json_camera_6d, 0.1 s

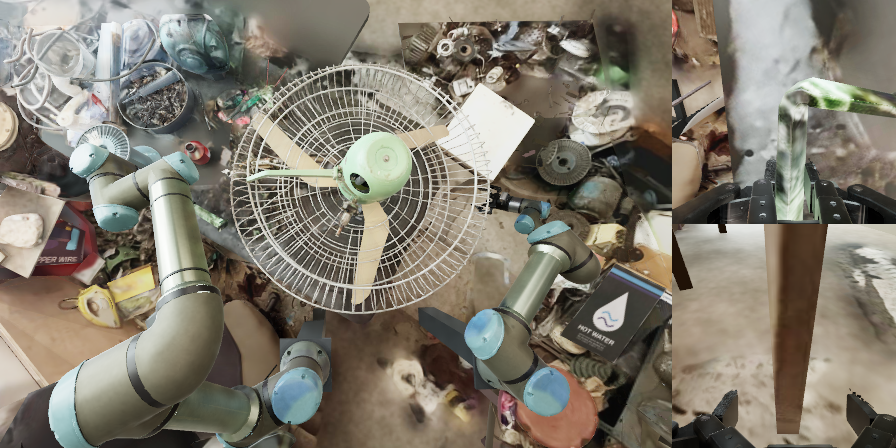R 712 -140 1573, -72 -27 64, 43 -90 10, 87. L -456 -58 951, 26 25 93, 49 -86 9, 25. Camera 1006, 1 -10 -99
{"right": {"position": [0.712, -0.140, 1.573], "rotation": [-0.552, -0.345, -0.759, 0.426, -0.899, 0.099], "gripper": 0.087}, "left": {"position": [-0.456, -0.058, 0.951], "rotation": [-0.829, -0.438, 0.348, 0.495, -0.864, 0.092], "gripper": 0.025}}

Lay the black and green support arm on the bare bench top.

{"right": {"position": [0.686, -0.149, 1.605], "rotation": [-0.549, -0.348, -0.759, 0.426, -0.899, 0.104], "gripper": 0.087}, "left": {"position": [-0.457, -0.056, 0.972], "rotation": [-0.828, -0.439, 0.349, 0.496, -0.863, 0.092], "gripper": 0.000}}
